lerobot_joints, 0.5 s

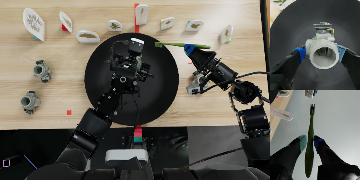R joints -4 48 -7 93 -59 -15 37, 334 -148 275, 68 72 -10, -13 25 96, 13. L joints -18 0 34 85 -4 14 74, 331 12 122, 45 -11 -89, -33 -94 -5, 59. Camera 146 1 850, 12 1 -99, -2 -100 -1
{"right_j1.pos": -4.5, "right_j2.pos": 48.2, "right_j3.pos": -7.4, "right_j4.pos": 92.6, "right_j5.pos": -58.5, "right_j6.pos": -14.9, "right_j7.pos": 36.9, "right_grip.pos": 14, "left_j1.pos": -18.4, "left_j2.pos": -0.2, "left_j3.pos": 33.7, "left_j4.pos": 85.4, "left_j5.pos": -4.4, "left_j6.pos": 14.3, "left_j7.pos": 73.5, "left_grip.pos": 63}

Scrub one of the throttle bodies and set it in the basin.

{"right_j1.pos": -4.1, "right_j2.pos": 49.7, "right_j3.pos": -5.7, "right_j4.pos": 83.5, "right_j5.pos": -55.3, "right_j6.pos": -29.0, "right_j7.pos": 47.6, "right_grip.pos": 0, "left_j1.pos": -31.1, "left_j2.pos": 4.5, "left_j3.pos": 36.0, "left_j4.pos": 55.4, "left_j5.pos": -15.5, "left_j6.pos": 15.6, "left_j7.pos": 69.2, "left_grip.pos": 19}
